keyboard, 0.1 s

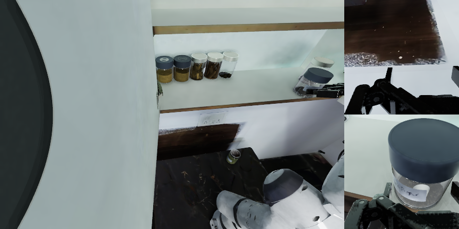R 634 351 502, -33 50 80, 92 0 38, 88. L -351 695 424, 0 88 48, -100 3 -6, 88. Camera 1091, 0 72 70, 100 0 0

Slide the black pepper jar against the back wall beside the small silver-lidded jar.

R> d1 s1
